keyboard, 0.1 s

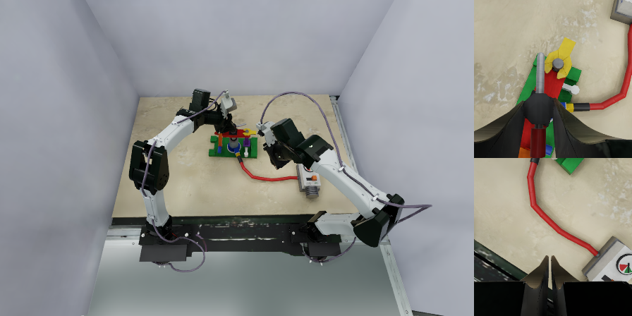R 128 747 397, -35 83 44, 78 0 63, 0. L -24 785 590, 85 47 25, 29 -2 -96, 30. Camera 966, -1 88 48, 100 1 0

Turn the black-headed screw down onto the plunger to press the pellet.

L> f2 s1 e2 x30
